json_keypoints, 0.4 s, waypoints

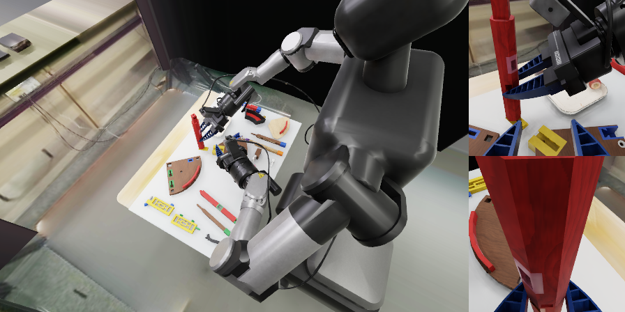R 516 1 109, 39 75 -54, 88 -47 -2, 28. L 378 26 179, 80 -54 -28, -53 -84 10, 41. Camera 104 436 910, 24 -45 -86, -88 -47 0
{"right": {"points": [469.4, -89.5, 172.8, 494.4, 11.9, 109.0, 536.9, -10.5, 108.1]}, "left": {"points": [282.3, 90.3, 212.0, 361.8, 0.2, 181.7, 394.4, 51.9, 175.7]}}

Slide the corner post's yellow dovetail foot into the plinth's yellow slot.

{"right": {"points": [464.5, -98.1, 166.4, 497.9, -1.6, 102.5, 516.0, -10.0, 102.4]}, "left": {"points": [282.3, 90.2, 212.1, 361.7, 0.1, 181.7, 394.4, 52.1, 175.8]}}
